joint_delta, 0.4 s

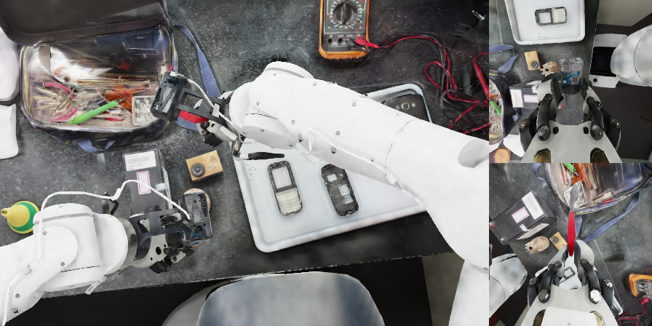R joints 49 -87 -51 -90 44 -12 27, 453 56 148, 19 47 -86, 90 -43 -4, 10. L joints -26 -18 20 -137 2 -21 -50, 264 110 153, 5 -53 -85, -100 -9 0, 35. Camera 192 17 1148, 18 -2 -98, -11 -99 0

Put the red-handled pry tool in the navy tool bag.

R425447543631469457533493 L500500500500500500500494
